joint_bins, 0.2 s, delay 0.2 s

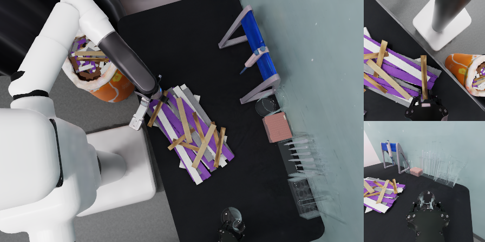R joints -6 56 -6 -84 47 -5 34, 488 -333 139, 78 57 -26, 59 -81 0, 39. L joints -74 59 98 -116 19 22 -71, 325 220 67, 8 3 -100, -75 66 -4, 27. Camera 347 -67 1154, 4 16 -99, 97 -24 0

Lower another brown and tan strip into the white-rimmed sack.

128 128 128 128 128 128 128 0 116 127 142 128 121 129 134 97
